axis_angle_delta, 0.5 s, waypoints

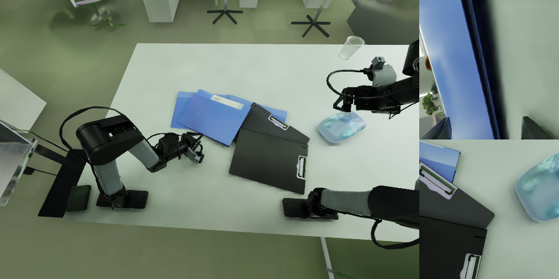R 276 -424 303, 45 0 -89, -2 -100 -1, 98. L 283 81 29, 64 -66 -38, -26 27 -93, 45. Camera -85 -1 727, 46 4 -89, 5 -100 -2

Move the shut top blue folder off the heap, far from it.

left position: 3.6 -3.8 0.1; rotation: 0.72 0.66 -0.21 0.6; gripper: 4.5
